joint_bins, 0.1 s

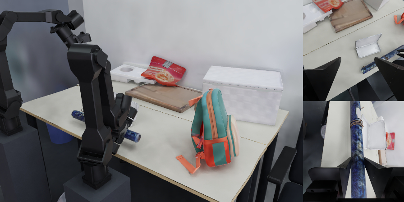R joints 19 87 8 39 -17 -75, 257 -108 58, 60 52 -61, 72 -1 70, 28. L joints -1 90 84 -58 14 24, 372 200 265, 43 -25 -87, -48 -88 2, 85. Camera -426 -775 601, 73 55 -40, 60 -80 0

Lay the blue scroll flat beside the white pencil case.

128 130 130 124 127 128 0 128 128 128 128 128 128 255
